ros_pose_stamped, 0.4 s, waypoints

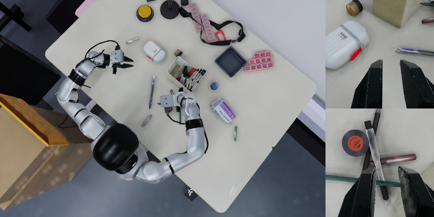R 296 -19 88, -13 31 -94, 68 72 14, 20. L 299 226 133, 55 -66 -51, -77 -64 1, 16. Camera 138 -98 1328, 8 8 -99, 63 -77 -1
right_pose: {position: {x: 0.2958, y: -0.0189, z: 0.0882}, orientation: {x: -0.357, y: -0.918, z: -0.122, w: 0.119}}
right_gripper: {position: 0.0204}
left_pose: {position: {x: 0.2994, y: 0.2258, z: 0.1333}, orientation: {x: 0.788, y: -0.367, z: 0.447, w: 0.213}}
left_gripper: {position: 0.0162}

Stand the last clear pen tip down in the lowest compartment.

right_pose: {position: {x: 0.2938, y: -0.0202, z: 0.0675}, orientation: {x: -0.260, y: -0.965, z: -0.006, w: 0.045}}
right_gripper: {position: 0.0219}
left_pose: {position: {x: 0.2996, y: 0.2260, z: 0.1333}, orientation: {x: 0.787, y: -0.367, z: 0.448, w: 0.212}}
left_gripper: {position: 0.0159}
